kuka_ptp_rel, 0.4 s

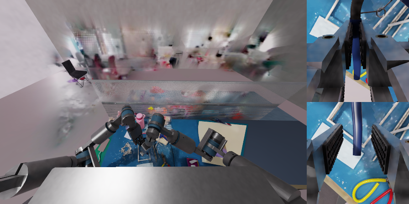R joints 147 -104 -147 -82 41 109 28, 290 56 172, 14 15 -98, 70 -71 -1, 33. L joints -115 -96 144 -101 -32 115 -113, 332 98 167, -15 -14 -98, 70 -71 0, 7. Torso joints 193. Base. Camera 52 4 866, 75 -1 -66, -1 -100 0

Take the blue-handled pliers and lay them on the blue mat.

R: PTP_REL {A1 1.35, A2 -0.44, A3 1.65, A4 -1.80, A5 0.67, A6 3.21, A7 0.91}
R: GRIP(33.8)
L: GRIP(0.0)
